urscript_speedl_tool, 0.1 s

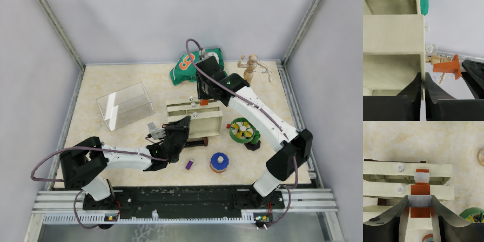R 72 695 530, -12 69 71, 99 2 15, 28. L -3 776 455, 12 18 98, -3 -98 19, 4. Camera 952, -3 87 50, 100 3 0

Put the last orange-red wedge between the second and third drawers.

speedl(in_tool([0.000, 0.000, 0.000, 0.00, 0.00, 0.00]), a=5) # right
rq_move(255) # right
speedl(in_tool([0.000, 0.000, 0.000, 0.00, 0.00, 0.00]), a=5) # left
rq_move(255) # left
